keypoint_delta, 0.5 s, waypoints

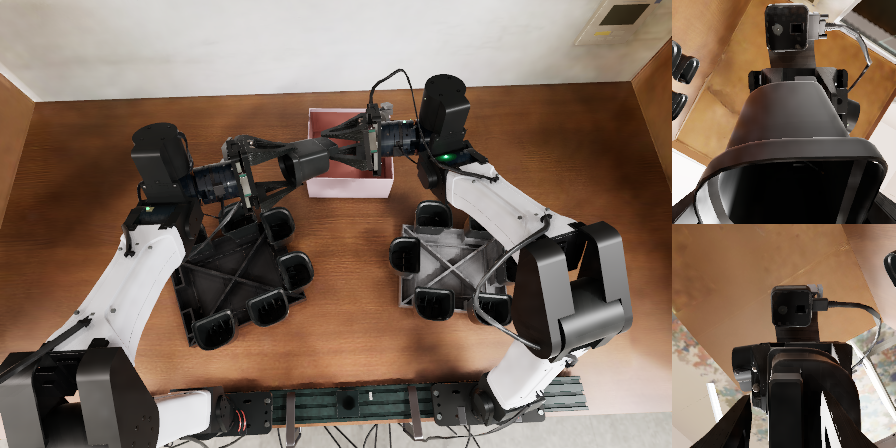R -16 509 345, -100 6 -4, 7 86 -51, 32. L -76 507 301, 94 12 31, -6 -86 50, 61. Camera 794, -1 93 37, 100 1 0

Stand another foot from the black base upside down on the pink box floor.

R500501500501528484497472516 L500499500500489508501512493
